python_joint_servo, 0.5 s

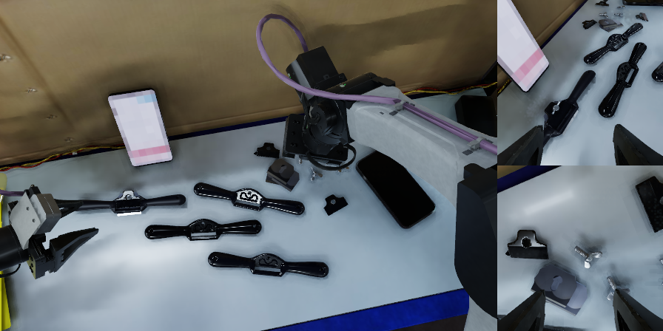R joints 15 118 84 -42 -1 33, 425 -114 64, 23 8 -97, -29 -95 -15, 47. L joints 31 118 74 -61 63 107, 353 269 111, 36 -82 -44, -92 -40 1, 49. Camera 112 50 739, 41 -8 -91, -19 -98 0
right.servo_j([0.259, 2.062, 1.472, -0.738, -0.013, 0.577])
right.gripper.move(0.047)
left.servo_j([0.547, 2.064, 1.289, -1.063, 1.095, 1.861])
left.gripper.move(0.049)

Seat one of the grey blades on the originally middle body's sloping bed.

right.servo_j([0.302, 2.181, 1.694, -0.962, -0.033, 0.954])
right.gripper.move(0.053)
